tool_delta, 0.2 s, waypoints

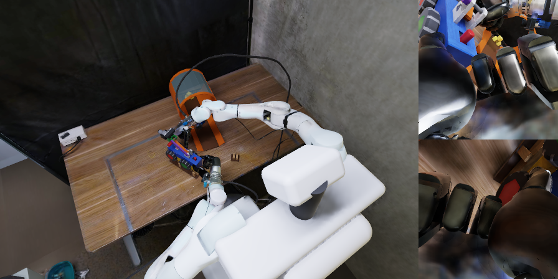R -152 1153 719, -9 84 -53, 79 -27 -55, 69, tips 28 -119 247, 29 -205 248, 32 -137 143, 51 -142 133, 63 -143 118. L -59 1104 596, -80 18 57, 58 0 82, 48, tips -46 137 237, -46 196 237, -17 148 143, 1 156 132, 19 160 122. Camera 1249, 0 83 55, 100 0 0

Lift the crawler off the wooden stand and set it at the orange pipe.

R497499494501499499457m500500500 L506500502500501499452l500500500
